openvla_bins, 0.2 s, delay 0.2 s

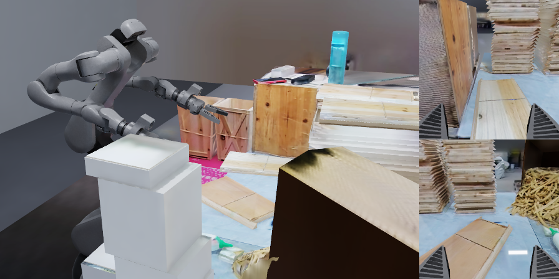R -115 70 1677, 88 45 -16, -33 34 -88, 119. L 61 -107 2129, 88 44 -16, -33 33 -88, 118. Camera 833, 0 -94 -34

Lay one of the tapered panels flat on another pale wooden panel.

128 128 128 128 128 128 252 127 133 130 98 122 133 219
